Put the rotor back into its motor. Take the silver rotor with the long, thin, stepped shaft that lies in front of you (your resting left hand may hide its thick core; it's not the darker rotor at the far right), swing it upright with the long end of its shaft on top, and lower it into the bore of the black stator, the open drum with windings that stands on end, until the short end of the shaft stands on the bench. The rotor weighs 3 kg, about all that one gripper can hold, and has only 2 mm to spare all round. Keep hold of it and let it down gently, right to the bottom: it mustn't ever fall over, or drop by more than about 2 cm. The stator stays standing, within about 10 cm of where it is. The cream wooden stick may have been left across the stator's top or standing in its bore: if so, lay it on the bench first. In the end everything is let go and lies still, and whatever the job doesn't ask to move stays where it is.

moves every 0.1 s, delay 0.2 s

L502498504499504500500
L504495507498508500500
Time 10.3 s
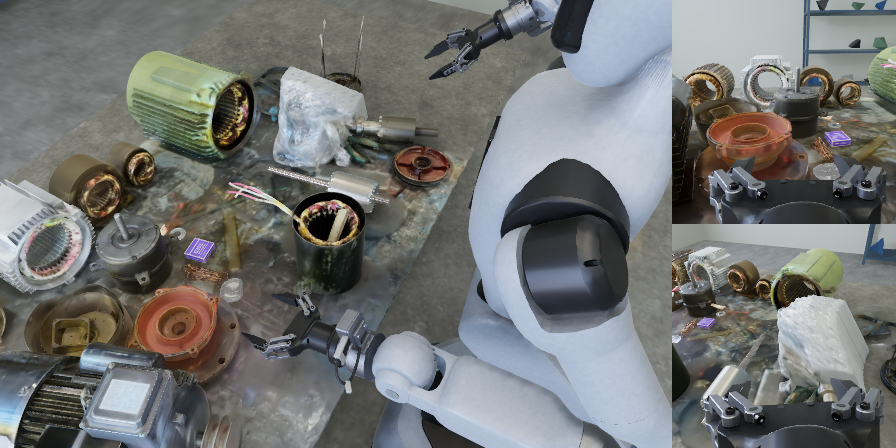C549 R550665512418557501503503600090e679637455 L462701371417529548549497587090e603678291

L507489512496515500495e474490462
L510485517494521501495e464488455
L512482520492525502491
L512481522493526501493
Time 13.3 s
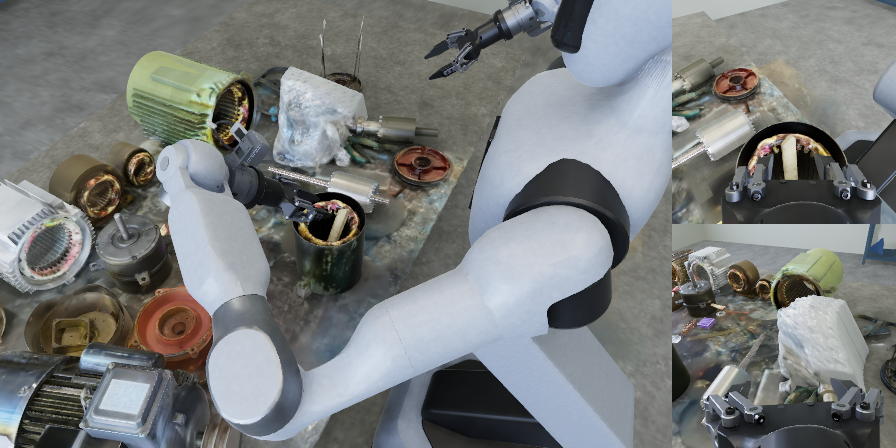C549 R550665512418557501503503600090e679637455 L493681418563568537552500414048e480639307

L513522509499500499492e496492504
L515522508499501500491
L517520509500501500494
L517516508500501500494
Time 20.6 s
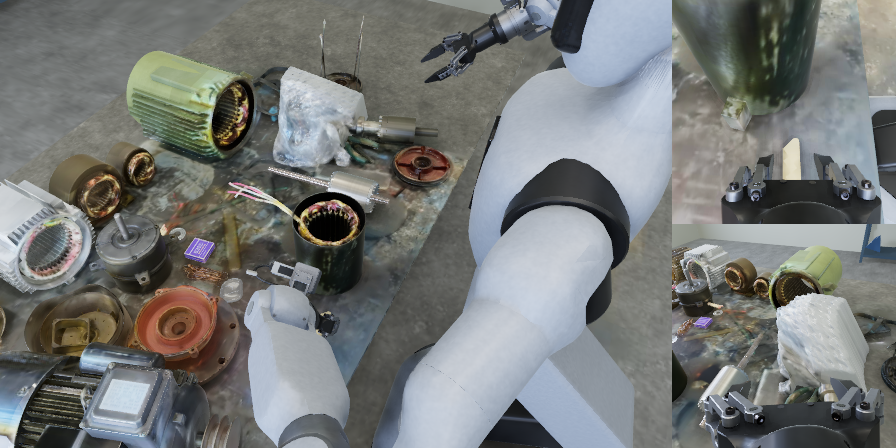C549 R546667511418557503505503600089e678637457 L493728384520586547593499463047e499625269

R454527468499500495495 L504444510511525518500
R450525467499500495492e474490550 L507451512513529521500
R451526468498501494494e466480558 L508457513513531521500
R454530468498502491490 L509460513512532522500
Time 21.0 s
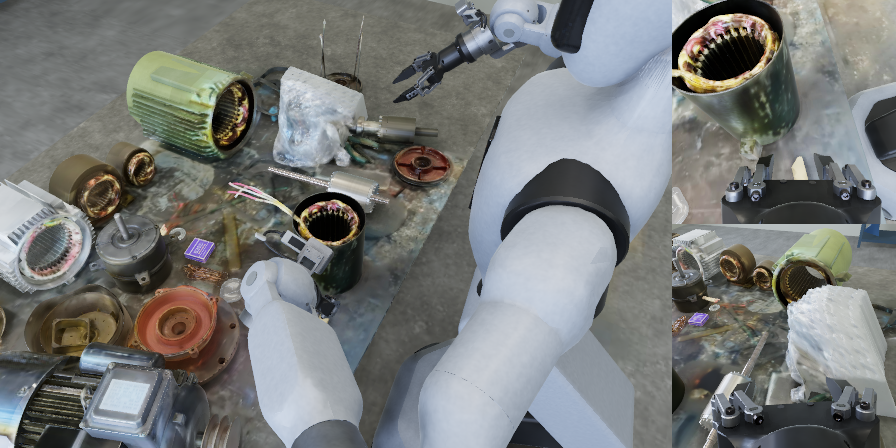C549 R528676501422563505509503600080e671633471 L493708386517584552579519442047e504619264

R455531470498503489493 L507460514513531523500e508500494
R456532471498505486489e414455572 L509462515513530523500e506502496
R458535476498507483492e392440564 L511466516512530523500
R464539479498508478487 L512467519511530524500
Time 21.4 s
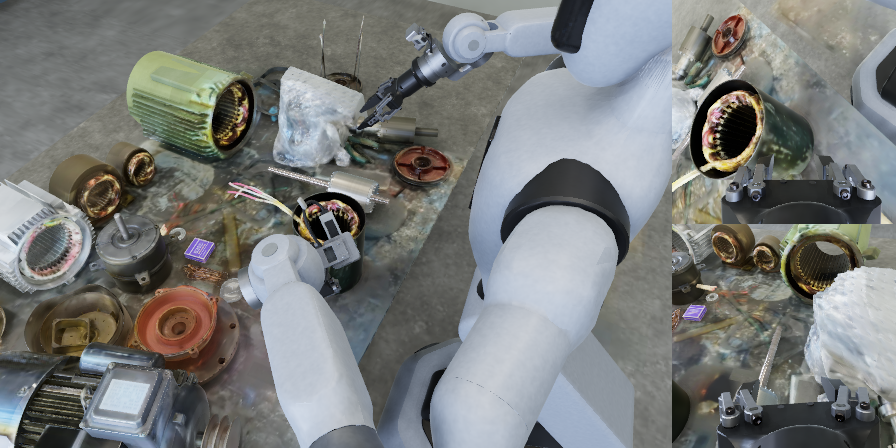C549 R509687490432573507516505599069e649623496 L497692390517579559535551421047e508617261

R467538486498510475491 L512468521511529525500
R470532491498510478489 L514469524511529526500
R473527494498509482493 L516471524510529526500
R481520498499507487494 L517473526510529527500
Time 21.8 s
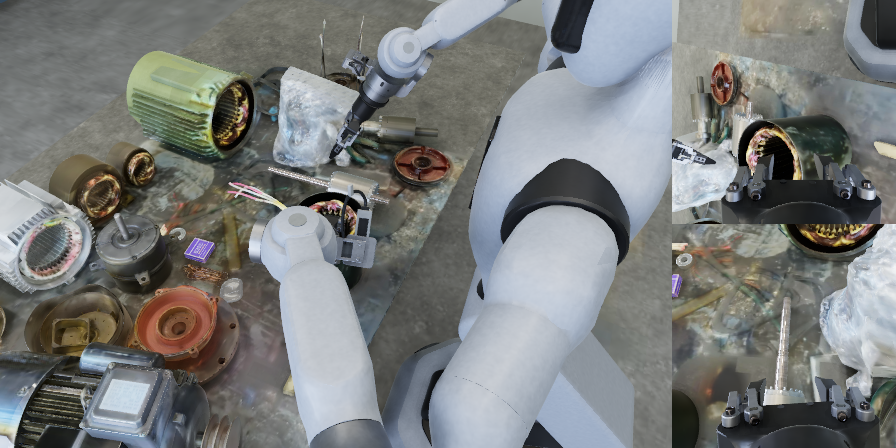C549 R495702481459591510530503595055e604602514 L501681396516576564480565427047e507617262

R485512500500504491500e458491490 L517474527510528528500
R493506501500502496500 L519476528510528528500
R498502503 L520476529510528528500
R500500502 L521477529510527528500
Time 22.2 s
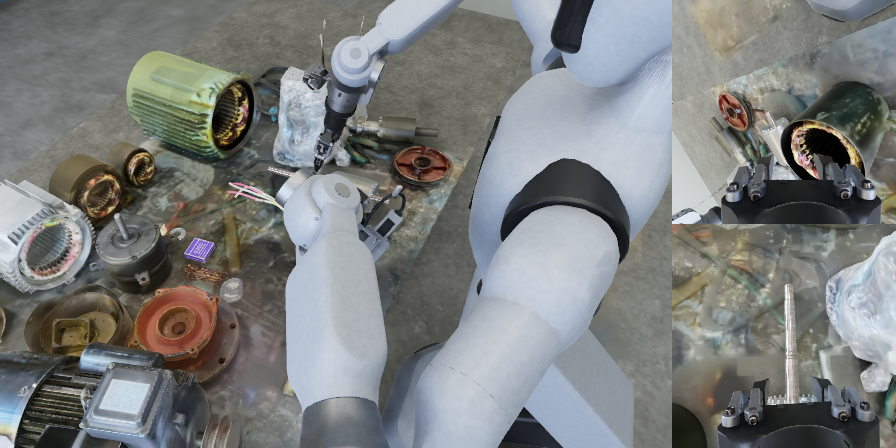C549 R488710479476597510538500593049e580596511 L506672406513573568430555454047e501618267

L521477529510527528500
L520480525509524525500
L517482522508521522500
L513487516505516516500e488485514
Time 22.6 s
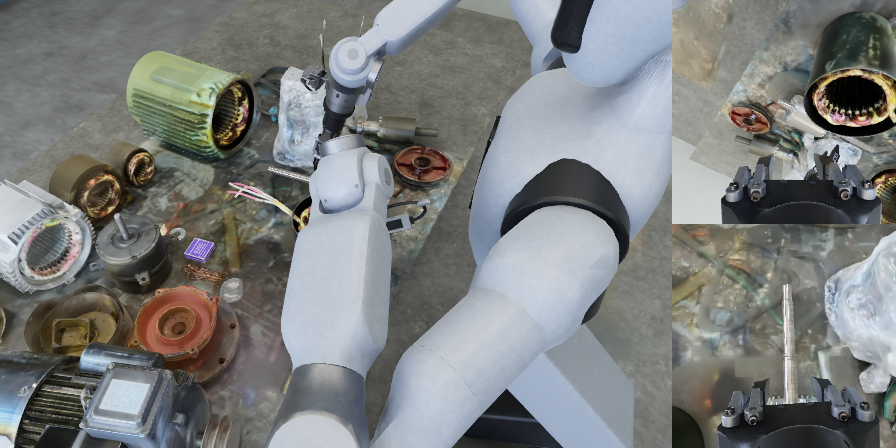C549 R488710479476597511538499592049e579596511 L513664417510568573403523493047e493619275

L510490511504511510500e492480510
L504496505502505505500
L502499501
L502499501
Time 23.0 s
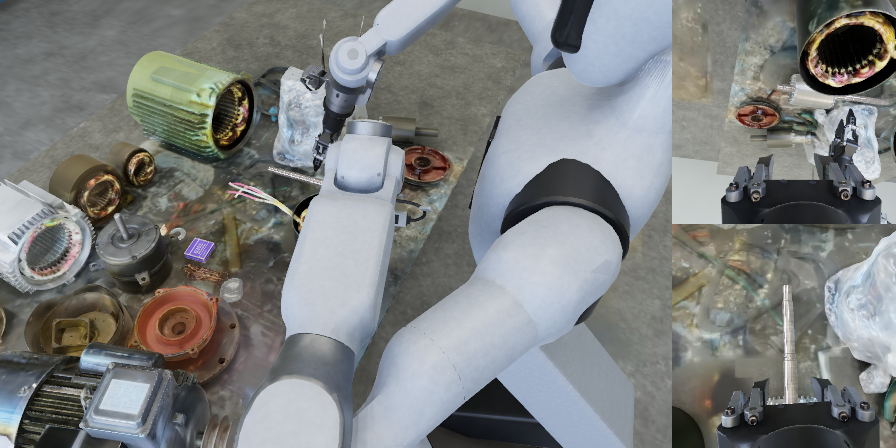C549 R488710479476597511538499592049e579596511 L516660423511565575401502513047e489615280

L502498501
L501498501
L502498501
L502498501
L502498501
L502498501
L502498501
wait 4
R499507501
R498514502
R498526503
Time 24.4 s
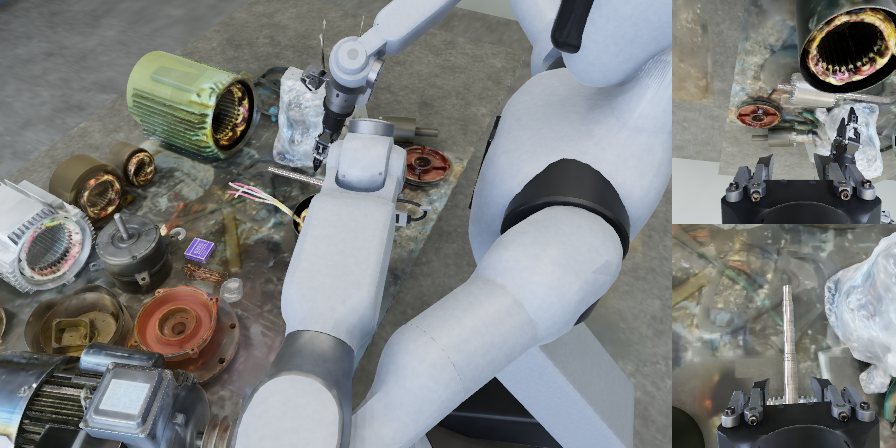C549 R487710479476596511538499592049e578596511 L517659423512564576401502514047e488615280

R497534503500501499500
R497537504500501499493
R496536504500501499493
R496530504500501499492
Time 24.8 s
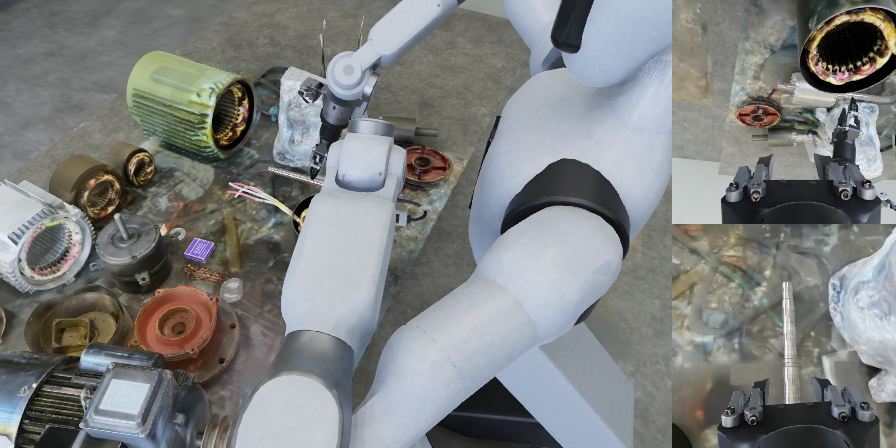C549 R485720480476596511539500592048e574600510 L517659423512564576401502514047e488615280

R496525503
R497518502
R499513501
R500507501500500499461
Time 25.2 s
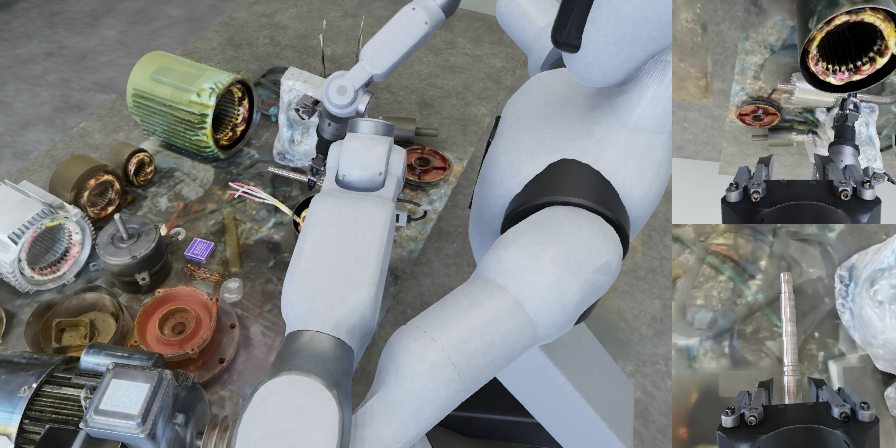C549 R483730481476597511540500592039e569605509 L517659423512564576401502514047e488615280

R501503500500500499461
R501502500500500500473
R502502499500500500481
R502501499500500500481
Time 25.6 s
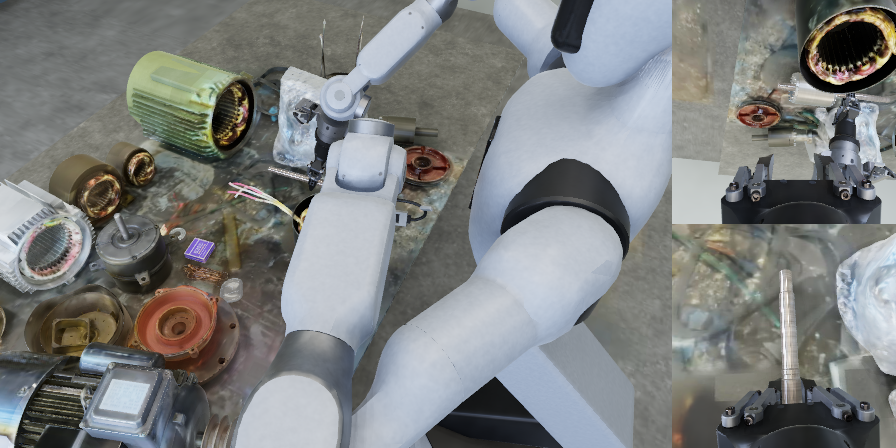C549 R483732482476597511540499592020e567606509 L517659423512564576401502514047e488615280

R502501499500500500481
R501502499
R501502499
R502502499
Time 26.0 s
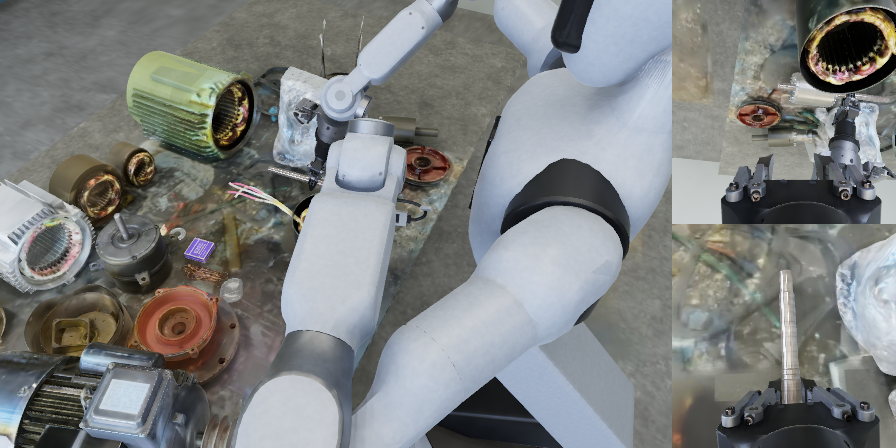C549 R483732482476596511540499592020e567606509 L517659423512564576401502514047e488615280

R502502499
R502502499
R502502499
R502502499
R501501499
R501501499
R501501499
R501501499
R501501499
hold
R501498498501499501490
R501496497501498503490
R501489493502495507490
R500482489504494510490 Le501481499
R501474486505492515490 Le501477499
R500469484505490518490 L499503497
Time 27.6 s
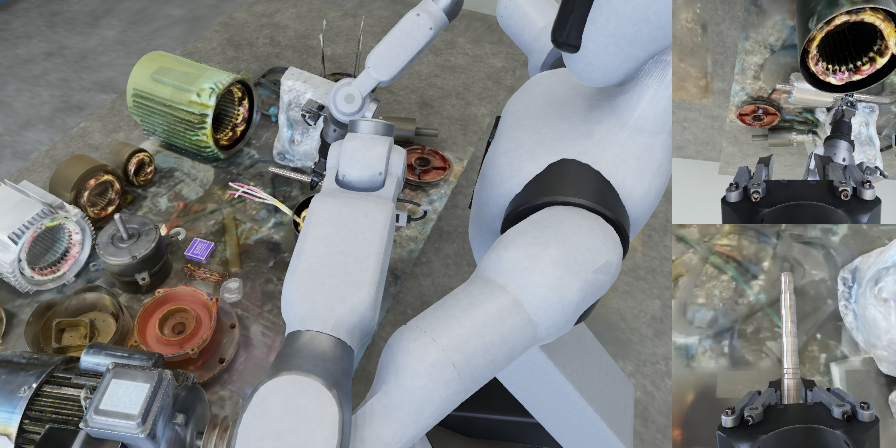C549 R483731481469594513536499593020e571606510 L517659424512564576401502514047e488614280

R504467483504490519490 L500502498
R506468483504490520490
R509469483504490521490 Le501484500
R511470483503490520490 Le501480501
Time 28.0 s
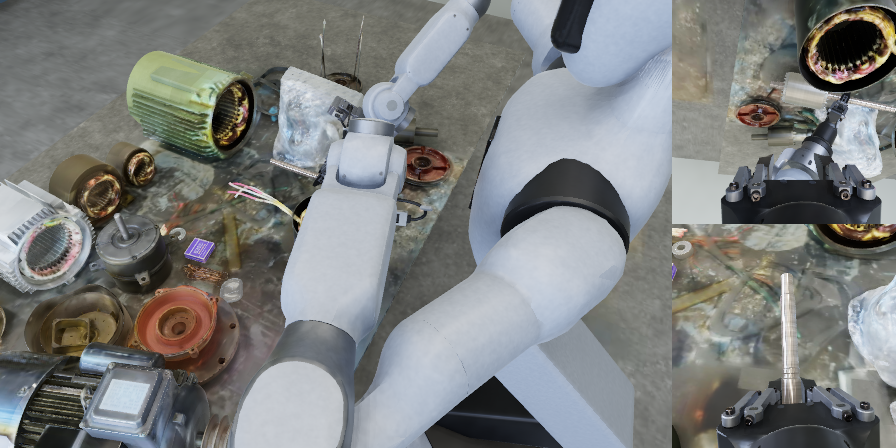C549 R485721475446583514524500597020e584606513 L517659423512564576401501514047e489608280

R514472485502491520490 L499503498
R516473486501491520490 L500502499
R518473487501491519490
R519472487500492519490 Le501486501
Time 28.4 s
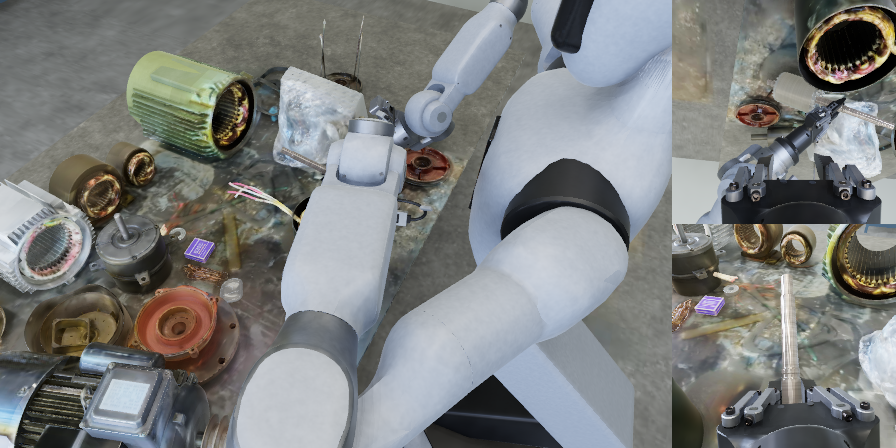C549 R490710469423563508510500600020e603608515 L517659423512564576401501514047e489604280

R521472488499492519490 Le502484501
R522472488499492519490 L499502498
R525474491498492520490 L500502499
R526475493497491520490
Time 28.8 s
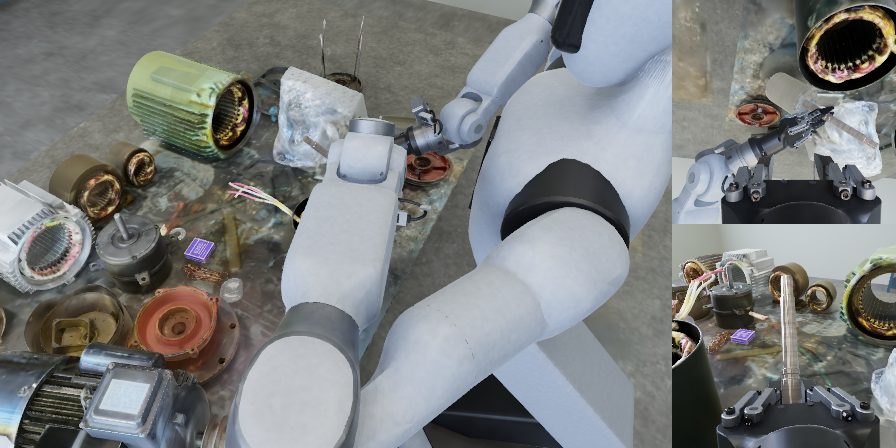C549 R499700464409540497497500600020e624612511 L517659423512564576401501514047e489600280

R528479497498491515490 L504501506e496486510
R529483500498492512490 L508500512499498500500e490482520
R528486504499493506490e548502470 L514500522499497501500
R527490505501493501490 L522499530500497500500
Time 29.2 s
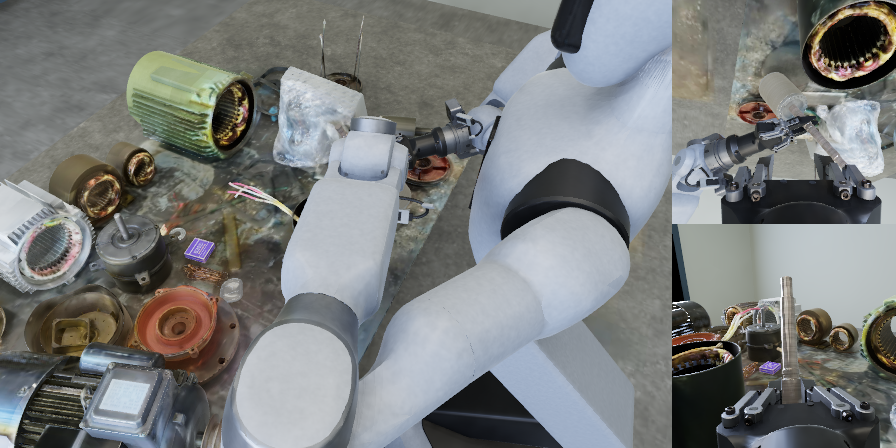C549 R511692460403518483483502599020e641614504 L518659425511564576401502513047e488597284

R526493509503494496490 L528499537500497500500
R524496510504494492490e544496459 L529498540500496500500
R520498511505495490490e535497464 L527497538500496500500
R516500511505496490490 L523497535500497500500
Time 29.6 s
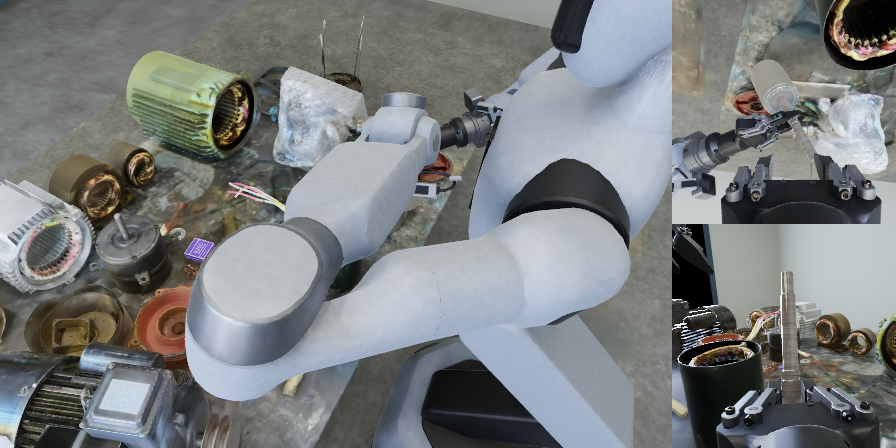C549 R523689460406519472471502596020e659613491 L526658438506564576400502507047e480591304

R511501509504498492490 L515498525
R508502507503499494490e512502485 L510499517500498500500
R504502505502500497490e508505490 L503500508
R501501504 L502500503e498506504
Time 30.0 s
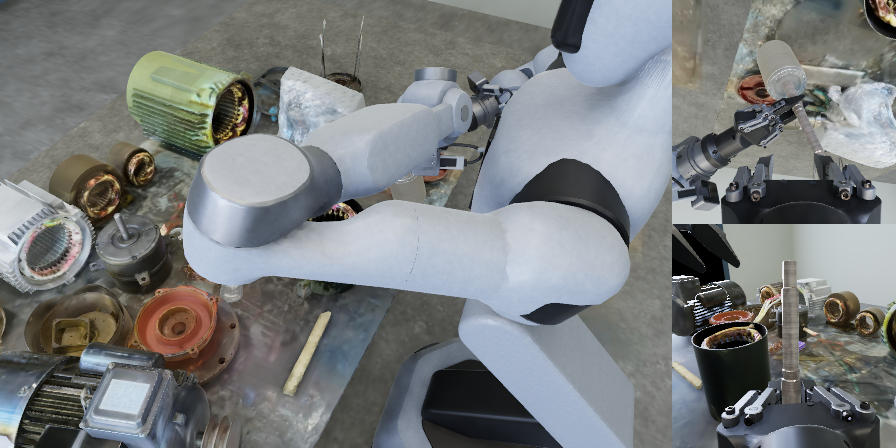C549 R529688462411532468466502594020e668612482 L535657450503564576400501503047e476588326

R500502504 L498500501e498506499
R500502504
R500502504
R500502504
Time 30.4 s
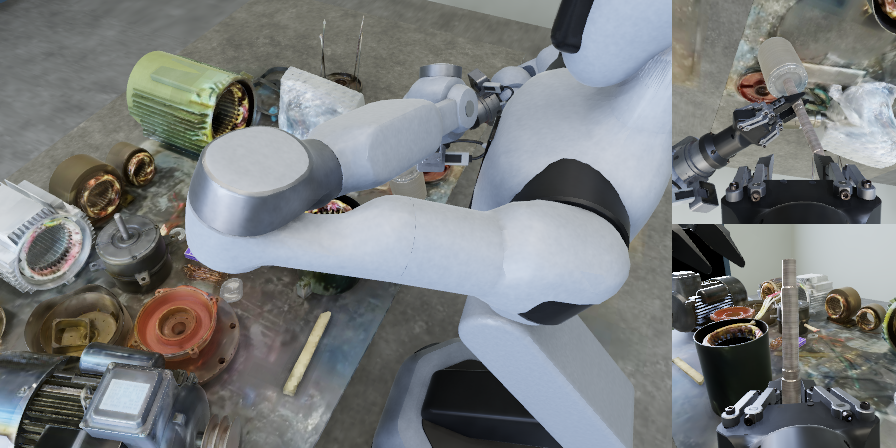C549 R530688463412534468466501594020e670612479 L536657451502565576400502502047e475588329

R500502504
R500502504
R500502504
R500501503
R500501503
R500502503
R500502503
R500501503
R500501503
R500502502
R500502502
R500501502
R500501502
R500502502
R500502502 L497504502501501497500
R500501502 L494509504501501493500
R500501502 L485519507501499487500
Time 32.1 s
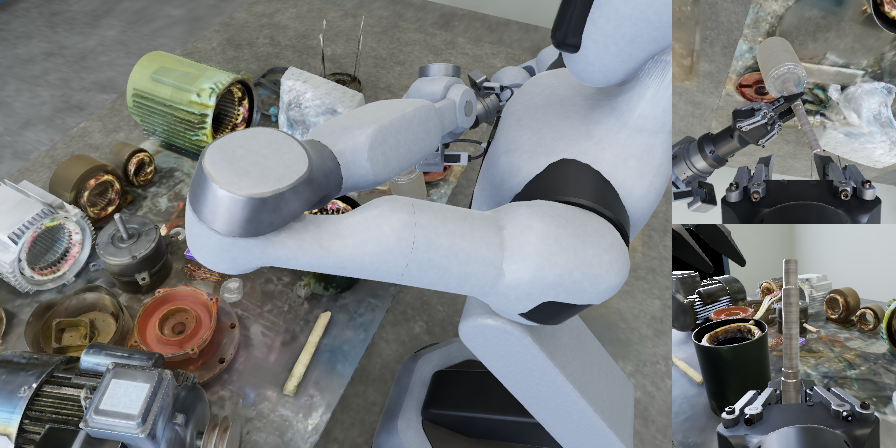C549 R530688463411534468466501594020e670613479 L536657452503564577400502502047e475590328

R500502502 L482524511503499484500
R500502502 L482528516502498485496
R500501502 L488528519501499488500
R500501502 L496523522501499494495
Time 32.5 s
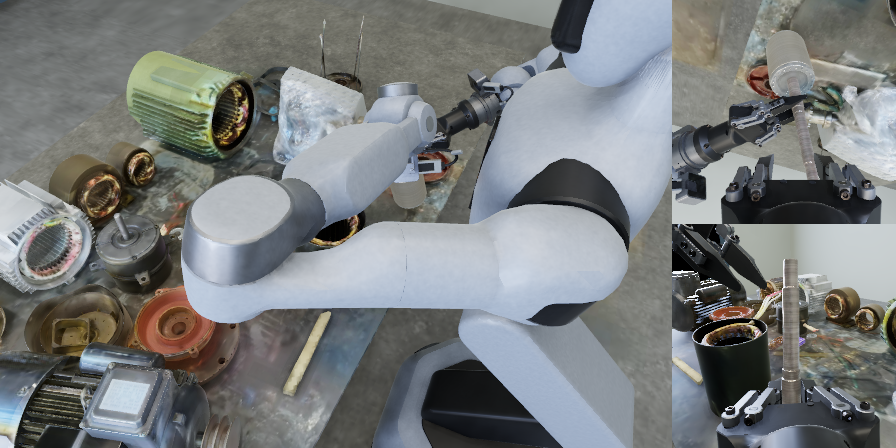C549 R530688463411534468466501594020e670613479 L531664455515560579402519504047e473600323

R500501502 L501521522500499498506
R500501502 L505516519500500499505e498517523
R501502502 L503514517e499516519
R501502502 L502510513
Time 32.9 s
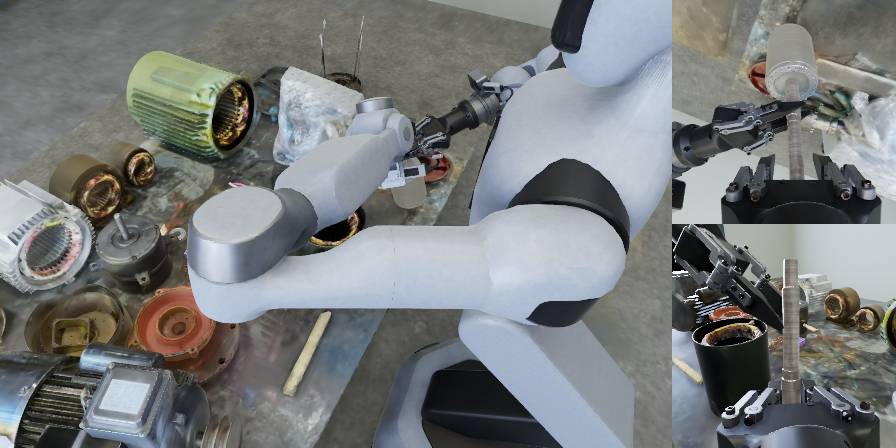C549 R530688463411534468466501594020e670613479 L530673464519558580404527503044e472608328

R500501502 L502506510
R500501502 L500503505500500500490
R500501502 L500501502
R501501502 L500500500500500500461
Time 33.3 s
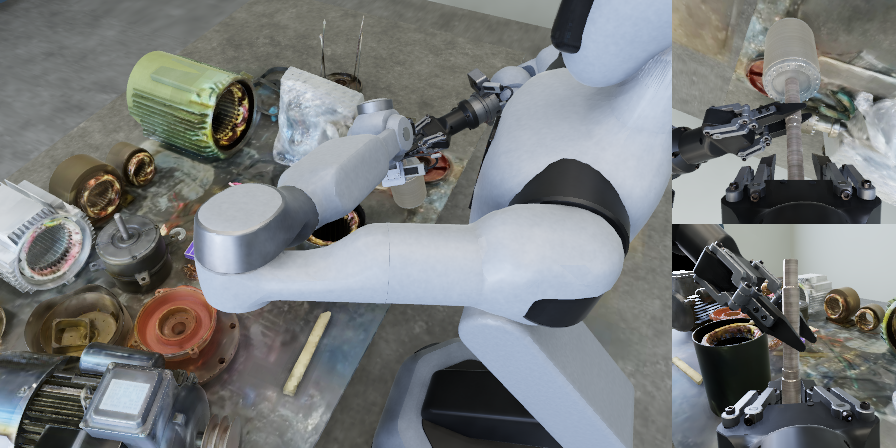C549 R530688463411534468466501594020e670613479 L531676468519557580404528503041e472612334

R501502502 L501500500500500500465
R500501502 L501500500500500500476
R500501502 L500500500500500500486
R500501502 L500500500500500500486
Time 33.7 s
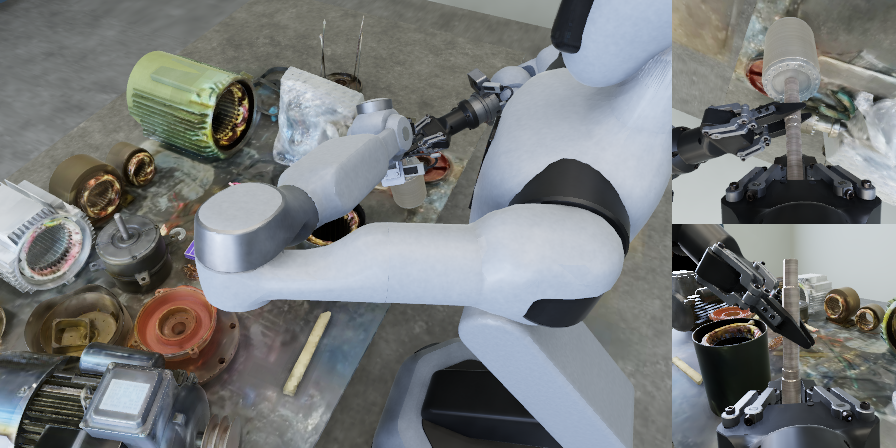C549 R530688463411534468466501594020e670613479 L531676468519557580404528503016e472612334

R500501502 L501500500500500500486
R500502502 L501500500
R500501502
R500501502
R500501502
R500501502
R500501501
R500501501
R500501502
R500501502
R500501501
R500501501
R500501502
R500501502
R500501501500500500514
R500501501500500500513
R500501502500500500511
R499498497
R499497496
